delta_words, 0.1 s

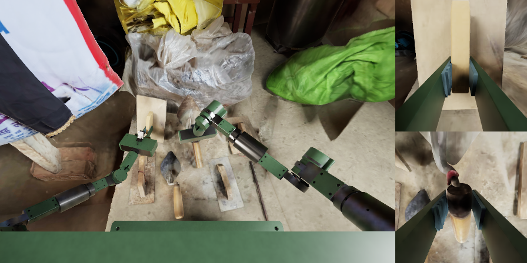R -12 756 496, -10 92 37, 97 1 23, 32. L -246 766 570, 22 18 96, 97 4 -23, 19. Base. Camera 875, 0 81 58, 100 0 0

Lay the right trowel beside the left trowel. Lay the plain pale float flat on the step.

R right 3 up 2 near 1 tipaway 0 close 32 L left 1 up 1 near 3 tipaway 0 close 19 B500500500
